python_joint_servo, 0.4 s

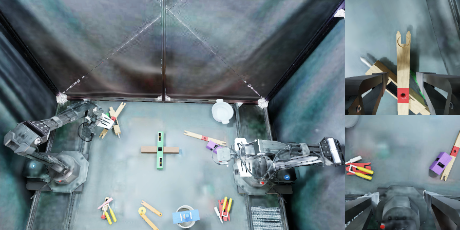R joints 2 -44 33 -2 92 1, 0 -310 250, 0 14 -99, 100 3 1, 61. L joints 57 -4 40 -1 52 172, 237 301 62, -1 -2 -100, 43 90 -3, 41. Camera -253 -18 1228, 43 -3 -90, 1 -100 3
right.servo_j([0.035, -0.763, 0.571, -0.028, 1.600, 0.025])
right.gripper.move(0.061)
left.servo_j([1.000, -0.071, 0.707, -0.013, 0.913, 3.008])
left.gripper.move(0.041)

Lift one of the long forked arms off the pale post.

left.servo_j([1.001, -0.060, 0.711, -0.010, 0.902, 3.007])
